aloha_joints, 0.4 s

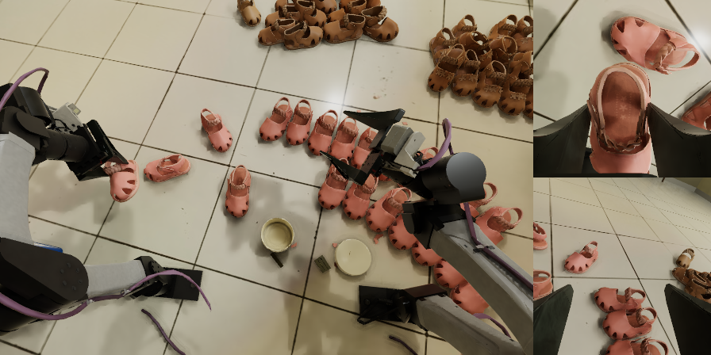R joints 16 73 34 52 -48 -11, 319 -95 274, 43 89 16, 81 -45 36, 87. L joints 31 86 77 -64 10 -7, 264 428 159, 33 0 -94, 56 -81 20, 53. Camera 58 3 722, 34 7 -94, 9 -100 -4
[0.540, 1.502, 1.343, -1.124, 0.177, -0.117, 0.60, 0.271, 1.266, 0.596, 0.900, -0.839, -0.200, 1.00]

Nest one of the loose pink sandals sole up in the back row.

[0.254, 1.672, 1.561, -1.354, 0.401, -0.528, 0.14, 0.341, 1.588, 0.630, 1.379, -0.990, -0.123, 1.00]
